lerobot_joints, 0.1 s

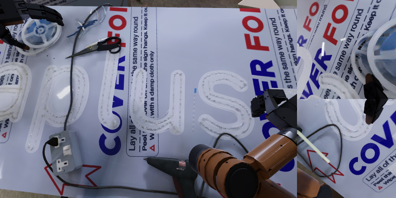R joints 99 -96 52 105 -88 -120 -123, 329 -551 75, -1 -1 -100, -1 100 -1, 150, tips -94 -46 167, -184 -207 115, -161 -231 111, -37 -91 43, -19 -109 35. L joints -110 -68 -134 65 -74 -81 -89, 617 393 27, -17 18 -97, 93 -30 -21, 151, tips -95 46 167, -183 207 115, -160 232 110, -37 91 42, -19 109 35. Camera 227 -194 558, 24 9 -97, 8 -99 -7
{"right_j1.pos": 98.7, "right_j2.pos": -96.0, "right_j3.pos": 52.1, "right_j4.pos": 105.2, "right_j5.pos": -87.8, "right_j6.pos": -119.5, "right_j7.pos": -122.8, "right_grip.pos": 100, "right_thumb_x.pos": -93.9, "right_thumb_y.pos": -45.7, "right_thumb_z.pos": 167.1, "right_index_x.pos": -184.1, "right_index_y.pos": -206.8, "right_index_z.pos": 115.4, "right_middle_x.pos": -160.5, "right_middle_y.pos": -231.0, "right_middle_z.pos": 111.2, "right_ring_x.pos": -37.4, "right_ring_y.pos": -90.6, "right_ring_z.pos": 42.7, "right_little_x.pos": -18.9, "right_little_y.pos": -109.2, "right_little_z.pos": 34.9, "left_j1.pos": -110.3, "left_j2.pos": -68.2, "left_j3.pos": -133.7, "left_j4.pos": 65.0, "left_j5.pos": -73.8, "left_j6.pos": -81.1, "left_j7.pos": -89.3, "left_grip.pos": 100, "left_thumb_x.pos": -94.7, "left_thumb_y.pos": 46.3, "left_thumb_z.pos": 166.8, "left_index_x.pos": -182.8, "left_index_y.pos": 207.4, "left_index_z.pos": 115.4, "left_middle_x.pos": -160.0, "left_middle_y.pos": 232.0, "left_middle_z.pos": 110.2, "left_ring_x.pos": -37.1, "left_ring_y.pos": 90.7, "left_ring_z.pos": 42.0, "left_little_x.pos": -18.5, "left_little_y.pos": 109.2, "left_little_z.pos": 34.6}

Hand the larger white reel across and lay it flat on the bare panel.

{"right_j1.pos": 98.7, "right_j2.pos": -96.0, "right_j3.pos": 52.1, "right_j4.pos": 105.2, "right_j5.pos": -87.8, "right_j6.pos": -119.5, "right_j7.pos": -122.8, "right_grip.pos": 100, "right_thumb_x.pos": -93.9, "right_thumb_y.pos": -45.7, "right_thumb_z.pos": 167.1, "right_index_x.pos": -183.6, "right_index_y.pos": -206.5, "right_index_z.pos": 115.9, "right_middle_x.pos": -160.1, "right_middle_y.pos": -230.7, "right_middle_z.pos": 111.7, "right_ring_x.pos": -37.7, "right_ring_y.pos": -90.8, "right_ring_z.pos": 42.3, "right_little_x.pos": -19.0, "right_little_y.pos": -109.3, "right_little_z.pos": 34.7, "left_j1.pos": -110.5, "left_j2.pos": -68.0, "left_j3.pos": -133.6, "left_j4.pos": 64.1, "left_j5.pos": -74.0, "left_j6.pos": -80.9, "left_j7.pos": -88.7, "left_grip.pos": 100, "left_thumb_x.pos": -94.7, "left_thumb_y.pos": 47.2, "left_thumb_z.pos": 166.4, "left_index_x.pos": -182.8, "left_index_y.pos": 207.3, "left_index_z.pos": 115.4, "left_middle_x.pos": -159.9, "left_middle_y.pos": 231.9, "left_middle_z.pos": 110.4, "left_ring_x.pos": -37.2, "left_ring_y.pos": 90.7, "left_ring_z.pos": 41.8, "left_little_x.pos": -18.9, "left_little_y.pos": 109.4, "left_little_z.pos": 33.9}
